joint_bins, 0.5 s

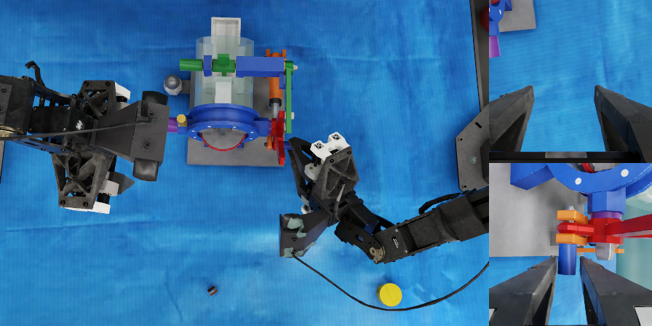R joints 28 17 41 -82 64 71, 10 -95 88, 72 53 -44, 51 3 86, 13. L joints -6 -14 30 -1 54 0, -39 132 192, -5 -33 -94, -99 10 2, 39. Camera -168 -2 809, 21 -2 -98, 1 -100 2

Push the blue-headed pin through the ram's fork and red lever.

128 129 128 129 128 128 111 128 128 128 128 128 128 176
